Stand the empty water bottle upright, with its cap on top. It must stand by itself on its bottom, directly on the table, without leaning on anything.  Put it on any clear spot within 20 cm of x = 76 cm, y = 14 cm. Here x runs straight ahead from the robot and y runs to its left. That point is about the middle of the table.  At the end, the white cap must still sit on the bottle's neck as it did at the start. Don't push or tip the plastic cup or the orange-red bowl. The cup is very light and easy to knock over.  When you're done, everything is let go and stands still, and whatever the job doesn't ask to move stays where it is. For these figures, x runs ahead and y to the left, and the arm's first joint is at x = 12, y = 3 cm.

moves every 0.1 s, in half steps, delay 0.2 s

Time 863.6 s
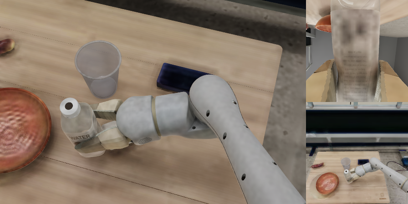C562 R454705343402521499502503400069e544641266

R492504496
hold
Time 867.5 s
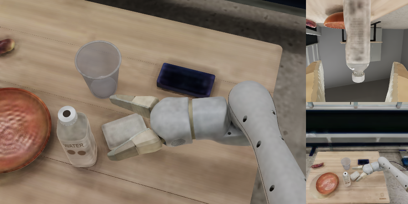C562 R472698342402517501499500400112e546639260

hold
hold
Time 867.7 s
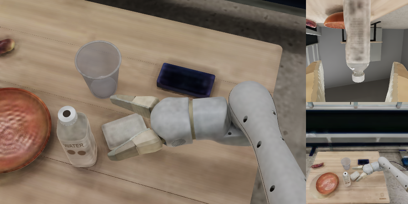C562 R473698342402517501499500400112e546639260

hold
hold
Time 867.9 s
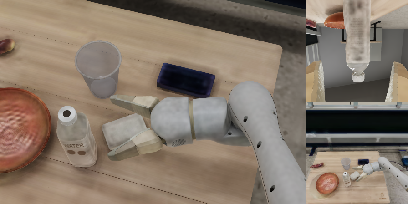C562 R473698342402517501499500400112e546639260

hold
hold
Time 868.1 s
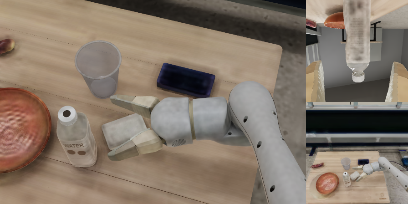C562 R473698342402517501499500400112e546639260

hold
hold
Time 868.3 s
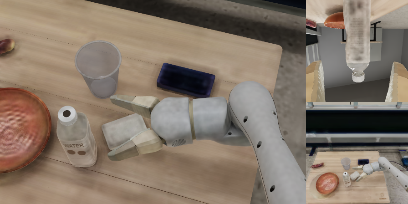C562 R473698342402517501499500400112e546639260

done
